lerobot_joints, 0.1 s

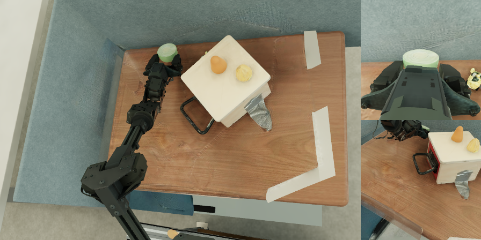R joints 18 41 6 31 -32 -19, 495 124 54, 91 9 -40, 7 -100 -6, 47. Camera 162 -243 784, 22 38 -90, 14 -92 -35
{"j1.pos": 18.3, "j2.pos": 40.6, "j3.pos": 6.4, "j4.pos": 31.3, "j5.pos": -31.6, "j6.pos": -18.7, "grip.pos": 96}

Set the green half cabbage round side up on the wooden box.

{"j1.pos": 16.0, "j2.pos": 36.5, "j3.pos": 7.0, "j4.pos": 22.0, "j5.pos": -23.0, "j6.pos": -21.4, "grip.pos": 87}
